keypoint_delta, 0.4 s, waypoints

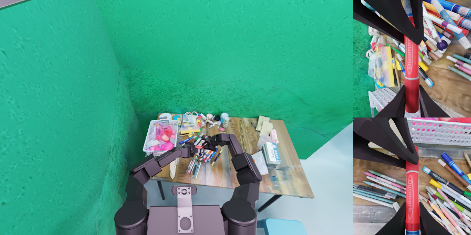R 161 1024 662, -70 71 9, 8 -5 100, 16. L 88 1021 661, 36 69 63, -5 69 -73, 16. Camera 1171, -2 73 69, 100 3 0

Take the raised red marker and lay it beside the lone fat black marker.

R501502498503500515500501484 L500500500499513486501487514
